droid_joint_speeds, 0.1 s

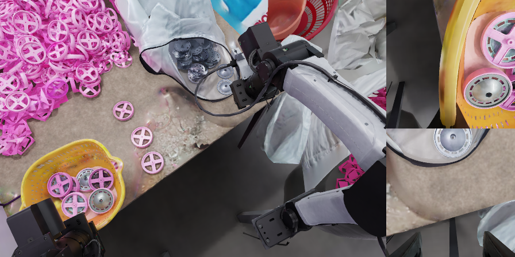R joints -2 92 74 -58 1 3, 338 -244 125, 25 -3 -97, -8 -100 1, 52. L joints 5 58 45 -63 0 -87, 190 245 108, 24 2 -97, 97 4 24, 4. Camera 118 17 706, 32 -15 -94, -42 -91 0

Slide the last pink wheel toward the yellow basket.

[0.00, 0.00, 0.00, 0.00, 0.00, 0.00, 0.48, 0.10, 0.11, -0.23, 0.37, 0.00, 0.09, 1.00]
